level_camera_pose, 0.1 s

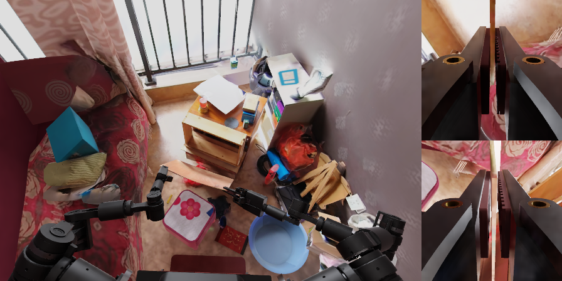R 83 1176 447, -77 36 53, 23 -62 75, 5. L -248 1170 565, -7 72 69, -36 63 -69, 3. Camera 1194, 0 84 54, 100 0 0
R521794362423536553523438575005 L438792391493572569464563431003

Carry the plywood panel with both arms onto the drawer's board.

R522793373424537553525442577000 L441792406493575565460558429000
